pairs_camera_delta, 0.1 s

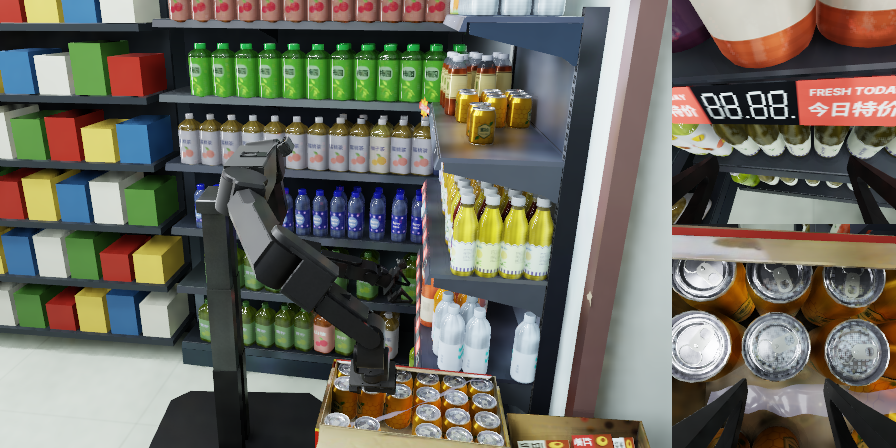R 90 396 1383, 8 66 74, 99 3 -13, 60. L 266 250 2141, 86 46 24, -3 50 -86, 99. Base. Camera 324, 0 -94 -34

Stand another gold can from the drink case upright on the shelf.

R: position x=+1 y=+5 z=+3 rotation rx=-0.5 ry=+0.5 rz=+0.3 grip=+1 | L: position x=+0 y=+0 z=+0 rotation rx=+0.0 ry=+0.0 rz=+0.1 grip=-1 | base forward=+0 left=+0 turn_left=+0.0
